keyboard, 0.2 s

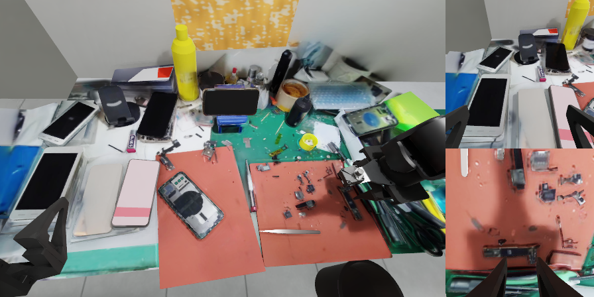R 302 362 133, -8 100 -2, -17 0 99, 29. L -250 274 62, -8 35 93, 100 0 8, 99. Camera 422, 6 85 52, 100 -7 0

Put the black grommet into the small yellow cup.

R> d4 f14 s11
